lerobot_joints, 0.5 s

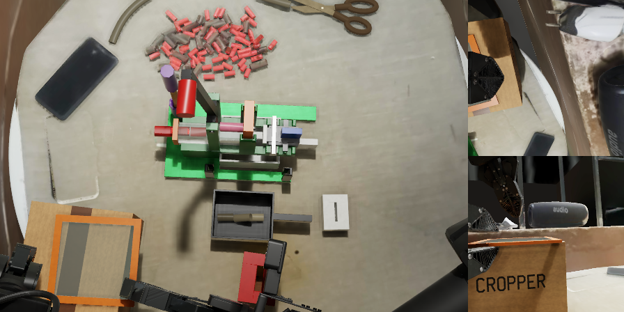R joints -35 -31 121 -110 -127 -48 30, 200 139 113, 48 88 -4, -2 -3 -100, 20. L joints -28 79 -83 -157 106 -56 80, 269 264 173, 39 12 -91, 82 -50 29, 0. Camera 176 -3 1005, 20 -4 -98, -20 -98 0
{"right_j1.pos": -34.8, "right_j2.pos": -30.7, "right_j3.pos": 121.2, "right_j4.pos": -110.4, "right_j5.pos": -126.8, "right_j6.pos": -48.5, "right_j7.pos": 29.8, "right_grip.pos": 19, "left_j1.pos": -28.0, "left_j2.pos": 78.7, "left_j3.pos": -82.7, "left_j4.pos": -156.8, "left_j5.pos": 106.1, "left_j6.pos": -55.9, "left_j7.pos": 79.6, "left_grip.pos": 0}

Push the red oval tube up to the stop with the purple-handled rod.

{"right_j1.pos": -35.2, "right_j2.pos": -31.1, "right_j3.pos": 121.4, "right_j4.pos": -112.0, "right_j5.pos": -125.9, "right_j6.pos": -49.2, "right_j7.pos": 28.6, "right_grip.pos": 0, "left_j1.pos": -28.0, "left_j2.pos": 78.7, "left_j3.pos": -82.7, "left_j4.pos": -156.8, "left_j5.pos": 106.1, "left_j6.pos": -55.9, "left_j7.pos": 79.6, "left_grip.pos": 0}
